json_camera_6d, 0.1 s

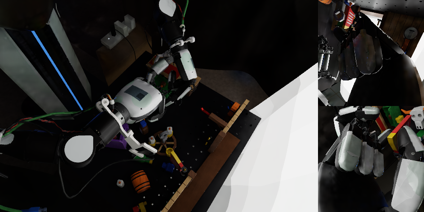R -36 10 610, -9 -8 99, -69 73 0, 8, tips 39 88 67, 39 55 71, 24 75 5, 40 72 -8, 55 71 -20. L -3 -34 631, -63 74 -22, 75 66 8, 53, tips 16 -111 82, 17 -33 85, 14 -73 18, 31 -74 7, 48 -74 -3. Camera 665, 0 -48 -88
{"right": {"position": [-0.036, 0.010, 0.610], "rotation": [0.723, 0.681, 0.120, -0.685, 0.728, -0.003], "gripper": 0.008, "thumb": [0.039, 0.088, 0.067], "index": [0.039, 0.055, 0.071], "middle": [0.024, 0.075, 0.005], "ring": [0.040, 0.072, -0.008], "little": [0.055, 0.071, -0.020]}, "left": {"position": [-0.003, -0.034, 0.631], "rotation": [-0.204, 0.120, 0.972, 0.746, 0.662, 0.075], "gripper": 0.053, "thumb": [0.016, -0.111, 0.082], "index": [0.017, -0.033, 0.085], "middle": [0.014, -0.073, 0.018], "ring": [0.031, -0.074, 0.007], "little": [0.048, -0.074, -0.003]}}

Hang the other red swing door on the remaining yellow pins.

{"right": {"position": [-0.028, 0.008, 0.582], "rotation": [0.680, 0.732, 0.050, -0.733, 0.677, 0.064], "gripper": 0.000, "thumb": [0.039, 0.088, 0.067], "index": [0.039, 0.055, 0.071], "middle": [0.024, 0.075, 0.005], "ring": [0.040, 0.072, -0.008], "little": [0.055, 0.071, -0.020]}, "left": {"position": [0.017, -0.043, 0.624], "rotation": [-0.294, 0.154, 0.943, 0.742, 0.660, 0.123], "gripper": 0.059, "thumb": [0.016, -0.111, 0.082], "index": [0.017, -0.033, 0.085], "middle": [0.014, -0.073, 0.018], "ring": [0.031, -0.074, 0.007], "little": [0.048, -0.074, -0.003]}}
